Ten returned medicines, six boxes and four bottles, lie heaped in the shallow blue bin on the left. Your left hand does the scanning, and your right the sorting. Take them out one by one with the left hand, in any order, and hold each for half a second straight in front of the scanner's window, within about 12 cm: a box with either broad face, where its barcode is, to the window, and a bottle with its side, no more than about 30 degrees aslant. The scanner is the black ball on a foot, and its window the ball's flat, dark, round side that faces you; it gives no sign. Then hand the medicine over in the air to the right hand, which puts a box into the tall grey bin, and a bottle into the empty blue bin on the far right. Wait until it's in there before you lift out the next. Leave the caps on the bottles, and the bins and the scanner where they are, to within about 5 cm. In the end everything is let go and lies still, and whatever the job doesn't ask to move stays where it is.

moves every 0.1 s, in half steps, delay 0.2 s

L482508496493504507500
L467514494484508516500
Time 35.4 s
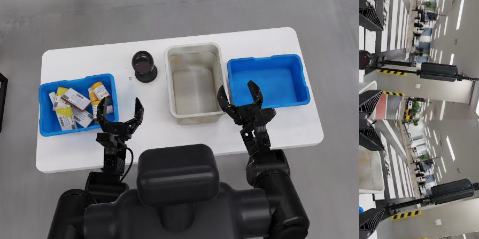C570 R543757381473498596594523526105e569752234 L448754367506491599599489494104e435753218

L433524487472514531500e377470488
L416528483463520539500e351456495
L402528481460522547500
L400528481460520545500
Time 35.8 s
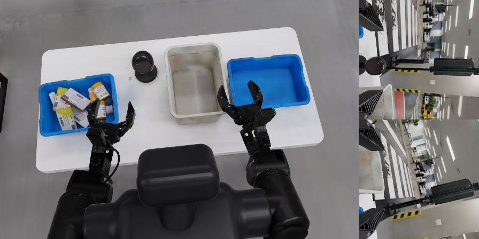C570 R543757381473498596594523526105e569752234 L439760365514509599599502486104e421749217

L396530480460520547500
L397530482460522547500
L397530484460522547500
L395532484460522545500
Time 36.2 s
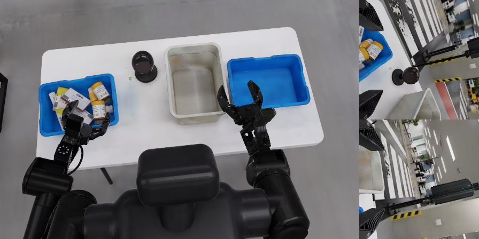C570 R543757381473498596594523526105e569752234 L419768361521545587590526465104e395737221

L395534482458522545500
L391536482458520547500
L395534484460520547500
L399538483458520545500
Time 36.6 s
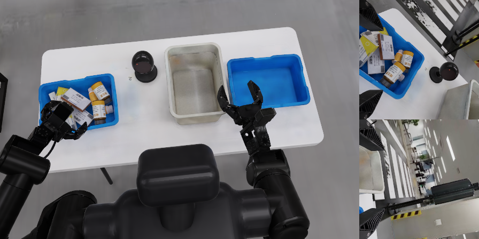C570 R543757381473498596594523526105e569752234 L399776356514574565572538441104e375718234

L421530486467514534500
L439520488477510525500
L471512492489506511500
L486500500
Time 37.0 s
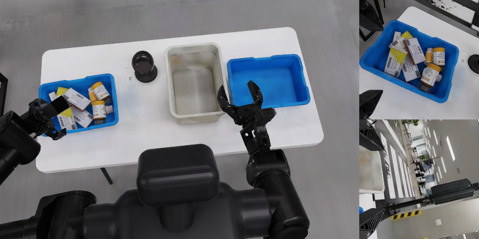C570 R543757381473498596594523526105e569752234 L382782353499590543552538424104e366698249

L500504498
hold
hold
hold
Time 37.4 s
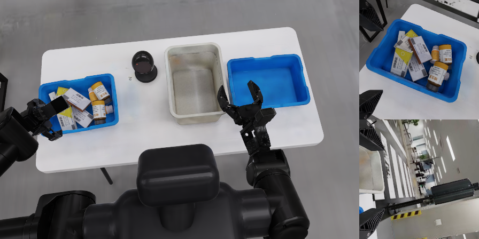C570 R543757381473498596594523526105e569752234 L379783353496591541550537422104e365694252

hold
L500510502501488496472
L499520504503478490472
L499538510509462481476
L499552510510448473490
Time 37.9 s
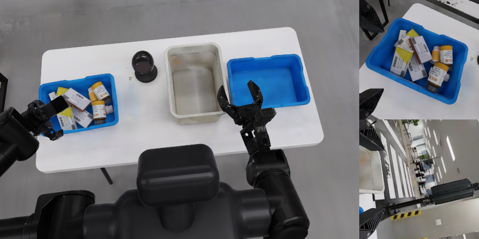C570 R543757381473498596594523526105e569752234 L379784353496591541555536425093e366697252

L501558508510442469500
L498554516512440471500
L496558512512440469500e572628489
L498558512512440469500
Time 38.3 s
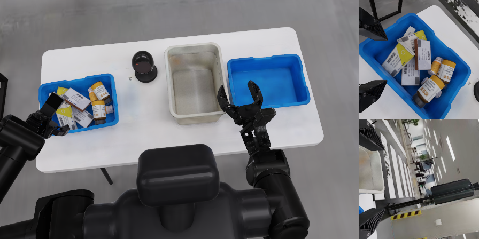C570 R543757381473498596594523526105e569752234 L379795355496589546584528453076e372717250

L493558509510440471500
L499556510510442469500
L497542510509456477500
L497530504506468483500
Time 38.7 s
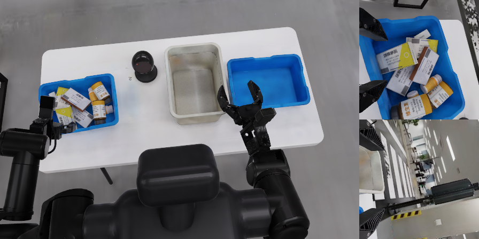C570 R543757381473498596594523526105e569752234 L379807357494585552599511494076e388740248

L496512503503484492500
L500504502501494496500
hold
hold
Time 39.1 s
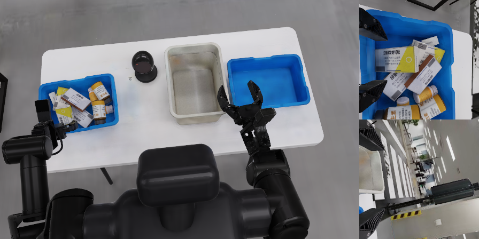C570 R543757381473498596594523526105e569752234 L378812358492584553599501513076e398748249

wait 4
L497514508494498497500
L496526518489496494500
L497538526493496495500
L494544529
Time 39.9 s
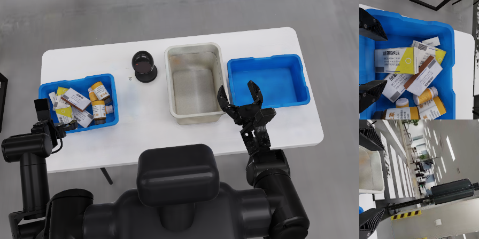C570 R543757381473498596594523526105e569752234 L378814359493586551599499515076e398748252

L497542520
L500532516
L501516510498500500460
L501506504498500500460
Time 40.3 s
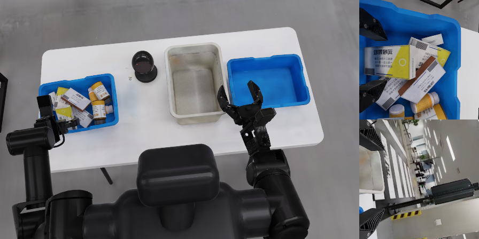C570 R543757381473498596594523526105e569752234 L377821364494587549599498516076e399748259

L498498502500500500460
L498500500500502502460
L500500500500502502460
L498500500500500500460
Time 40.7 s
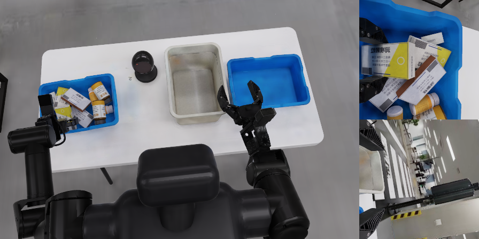C570 R543757381473498596594523526105e569752234 L377823365494587548599498516058e399748260

L500486498
L502472498
L506444499
L509424495
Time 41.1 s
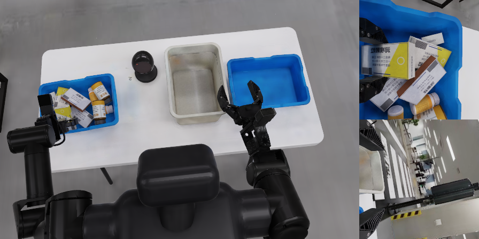C570 R543757381473498596594523526105e569752234 L377821364494588548599498516058e399748260

L508404497e486490500
L510398499e487490510
L500416502
L501440504
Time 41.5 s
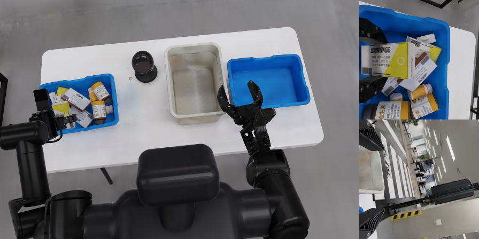C570 R543757381473498596594523526105e569752234 L380807363495588547599497516058e398747260

L504472501
L494488501
hold
hold
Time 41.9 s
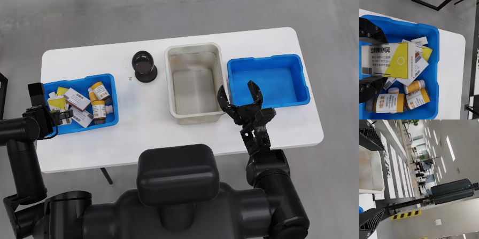C570 R543757381473498596594523526105e569752234 L381797363494587548599497516058e396746262

hold
L521496511505508511490
L544496522508514517490
Re541490507 L585496541514526530490
Re555488509 L612496555521534541490e498500486
R496504497 L637496560523540543490e492494499
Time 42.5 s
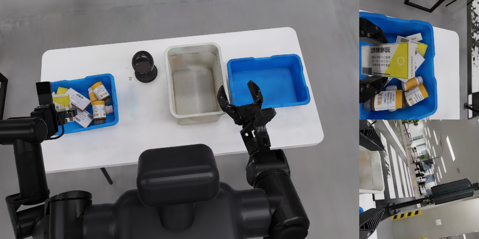C570 R543757381474498596594523526105e570752234 L385795367489584553599507510058e397746261

R496504497 L634498556520540545490
Re529492508 L639498563522542545490
Re535490509 L639498565522542545490
R496504497 L639512561520540545490
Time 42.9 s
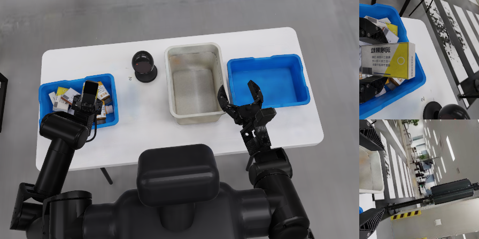C570 R543757381474498596594523526105e577751235 L409794379479569569592539489058e397746263

R496504499 L637518562522540545490
L636528558520538545490
Re517494506 L628532557520536545490
R494500497496496503475e528490506 L599526545516530534490
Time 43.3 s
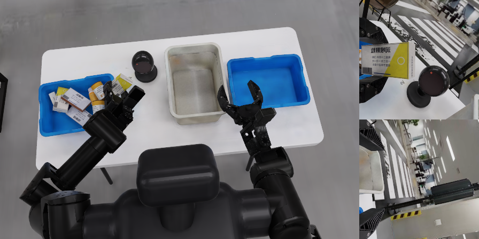C570 R543757381473498596594523526105e581749236 L435795393480549585568569476058e402746275

R485500494489492505475 L567520531511522526490
R471498490481488510479 L528510516504510513490
R463494487474482513491 L514504504
R456490484470478514500
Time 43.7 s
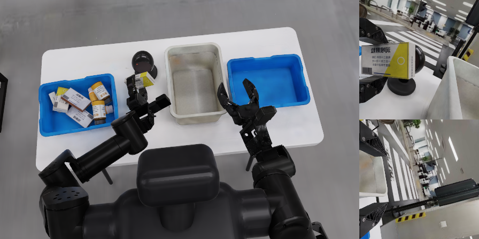C570 R541758380470503595592528528086e585748238 L452799401487536592547584473058e410746285

R454488482468478516500
R452484484467476518500
R451484486467476518500
R455484488468478516500
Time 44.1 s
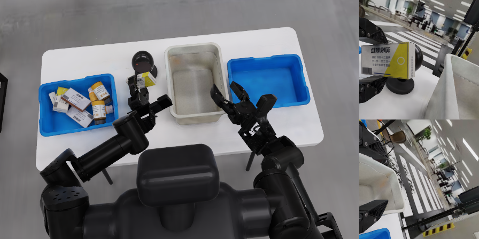C570 R531758376453521586582548533081e592745242 L453800401487536592546585473058e411746286

R455486488468476516500
R457490490468476516500 L503480490506508501490
R457492490468478516500 L507462481512514500490
R453494488465478518500 L511432459520528501490
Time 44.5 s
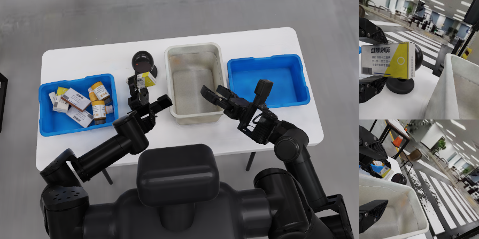C570 R520756372435533569568567531081e597745254 L453799401488536593546585473058e409745285

R453496486465476518500 L519410444526538501490
R453496488466476516500 L527400435530546500490
R453498488466476516500 L539398433532550500490
R451498486465476518500 L549414436534550502490e436452461
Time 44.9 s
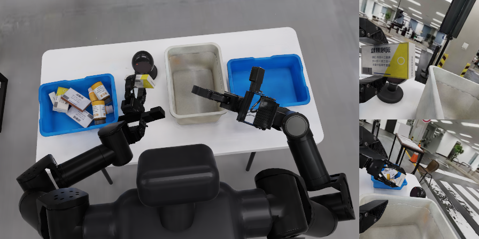C570 R510754368420538547552582522081e599743269 L456783394509520598540589478058e395739278

R451500486463476517500 L562424444534550500490e461464477
R455500486466478516500 L569448451532548500490
R459500489470480514500 L570458461532544502490
R471500492479486509500 L554472473524534501490
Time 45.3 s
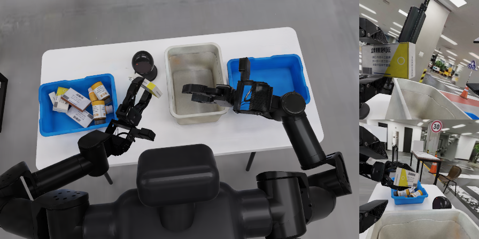C570 R499753364409535522538592507081e598740284 L468765381544496590533594488058e383730272

R478502495485490506500 L539480481516524502490
R488500496494494503500 L517490492508510501490
R494502499 L506496499
hold
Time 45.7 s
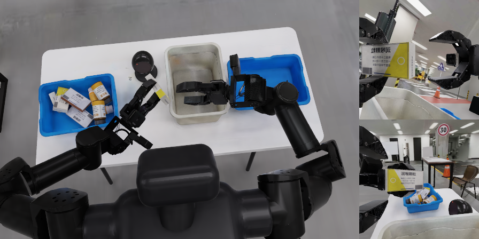C570 R494753362405531509531595497081e595739292 L478759376562483577530595496058e383729275

hold
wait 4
R485506504
R468510510503500496500
R444516511
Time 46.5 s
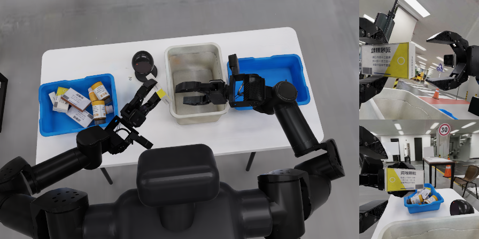C570 R493753362405531508531595497081e594739294 L478759376562483576531595497058e383729275

R430520509
R441520504
R459512505
R481504504500500500460
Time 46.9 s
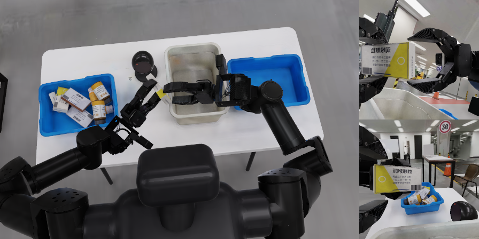C570 R482757364406533508533594498081e588742296 L478759376562483576531595497058e383729275

R494500501500500500460
R502500502500500500460
R502500502500500500460
R502500502500500500460
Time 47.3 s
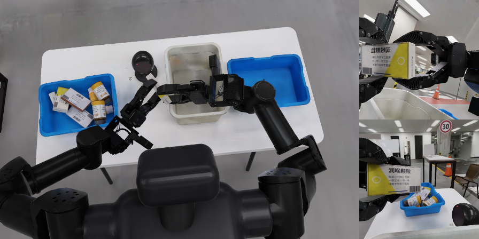C570 R479758364406533508533594499058e584743297 L478759376562483576531595497058e383729275

R502500502500500500460
hold
hold
hold
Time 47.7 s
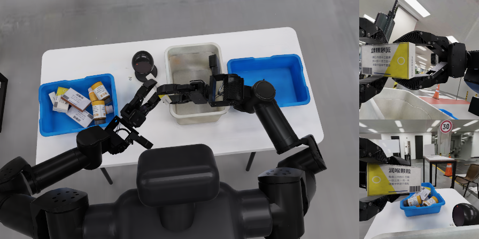C570 R479758364406533508533595499058e584743298 L478759376562483576531595497058e383729275

hold
L500500498500502500518
L500500498500502500518
L500498500500500500516
L496498503500498502507
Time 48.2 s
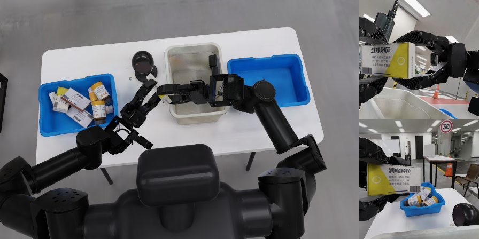C570 R479758364406533507533595499058e584743298 L479759376563483576531595496063e383729275

L498500502
L496500501
L498500502
L498500502
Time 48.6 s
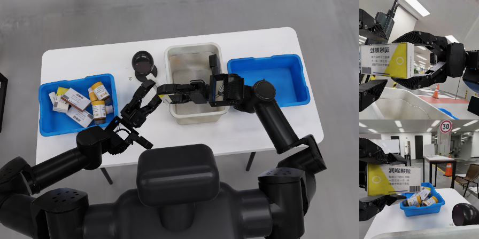C570 R479758364406533508533595498058e584743298 L479759375563483576530595496075e383728275

L487502490
L477504479
R509506511503502490490 L455514458499502504500
R517512524509504479490 L443522442499504506500
R530520546517508462490 L428540464495508526494
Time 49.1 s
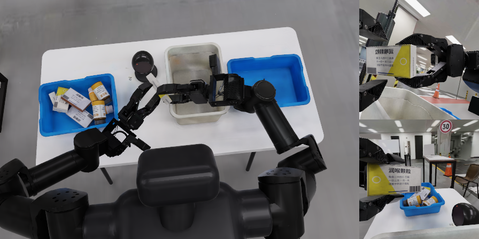C570 R479759365406534508534594499058e585743298 L475759372563483576530595496075e381726273

R541528560523510449490 L427550490493514541494
R547528569527510445490 L417544515493516550495
R547528569528508443490 L421544520493516550500
R547528569526510443490 L420542522493516550500
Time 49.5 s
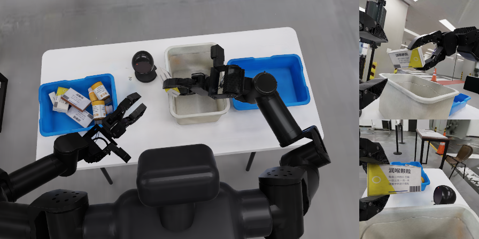C570 R487764376421559520561579506058e586739303 L462768366571501571509599490070e374717268

R543526570526510443490 L421544520493516550500
R540530568526508443490 L418540524496516548500
R541534568526508443490 L420540524494516548500
R540560566523510447490 L418540526494516548500
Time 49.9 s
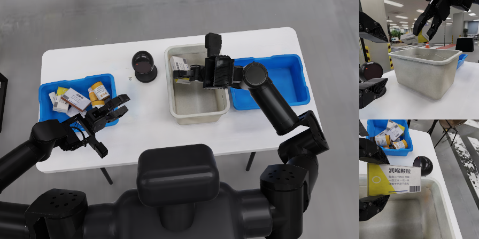C570 R499771391455580539589544512058e583734310 L448779368574531560472595485069e371709269

R536584561523510449490 L422538524494516548500
R519618537513504463490 L422540526494516548500
R502634518505502480490 L424540524494516548500
R499646504499502490490 L424540522494516548500e517504541
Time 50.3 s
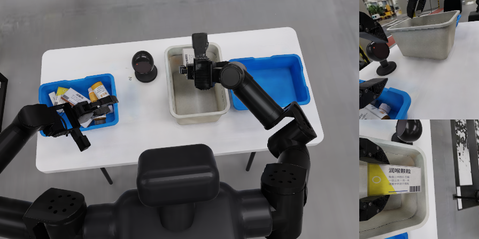C570 R508784405489582556599506510058e575733315 L432790370565559547439578485069e371706274

R493650493 L425540520494516548500e521506543
R493636491 L430536523494514544500
R495622489 L435534522495514542500
R499586492 L451524518496510530500
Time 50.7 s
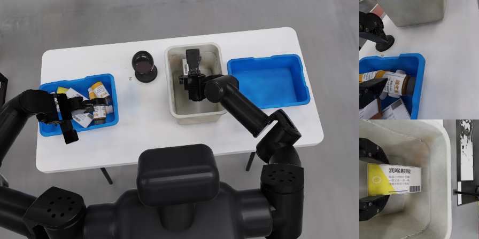C570 R507811409495581558600500509058e567738314 L416800373545581536415551491069e375707283

R501558490 L466514512497508520500
R499526496498500500514 L481506508498504512500
R497512496498498500512 L493500505
R497504496500498500511 L499498504
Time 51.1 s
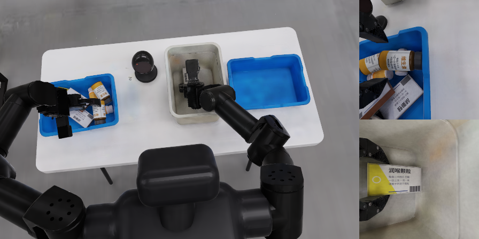C570 R508826408495582557600500509058e561740313 L408805375531590531406533496069e378707289

R496502497
R499502496 L500498502
R499504496 L500498502
R499504496 L500496502
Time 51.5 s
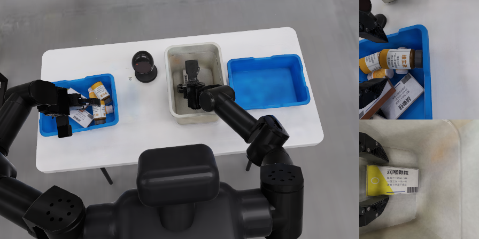C570 R507826408495582557600500509069e561740313 L407805375530590530405532497069e378707290

R501504496 L499496504
R501504496 L499498504
R501504496 L499498504
R501504496 L500496502
R501504496 L500496502
R501504496 L500496502
R500504498 L497498504
L497498504
L497498504
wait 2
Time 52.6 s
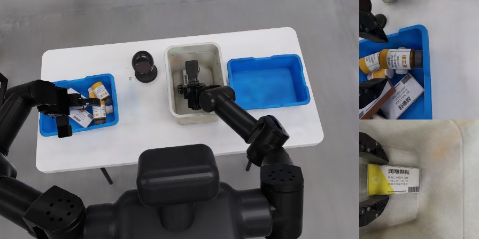C570 R507827408495582557600500509069e561740313 L407805375530590530405532497069e379707290

R496498499
R496498499
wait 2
R498478500 L509514505498500500500
R498456500 L517528508494500499500
R504416503 L521542511
R506388503 L515548512
R505368507 L511544508
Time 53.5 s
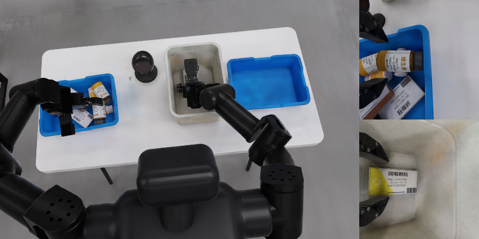C570 R507821407495582556600499510069e563740313 L410808377530591529406533496069e381708293

R505362505 L508536503
R507364505 L502518502500500500460
R507368505 L500508498500500500460
R509398507 L497488496500500500460
